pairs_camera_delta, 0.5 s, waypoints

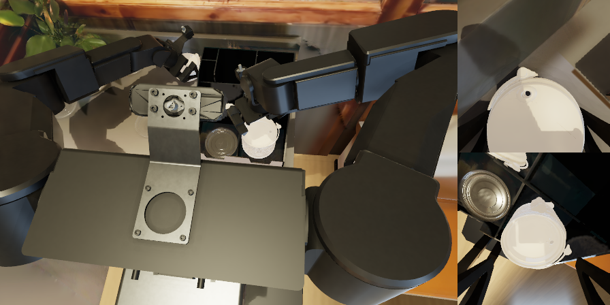R 78 -73 722, 7 41 91, 89 -43 12, 95. L -133 -281 957, 46 1 89, 65 68 -34, 89. Base. Camera 773, -7 -40 -92

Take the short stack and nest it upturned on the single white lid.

R: position x=-3 y=-6 z=-9 rotation rx=+0.7 ry=-0.7 rz=-0.1 grip=-1 | L: position x=+0 y=+0 z=+0 grip=-3 | base forward=+0 left=+0 turn_left=+0.0
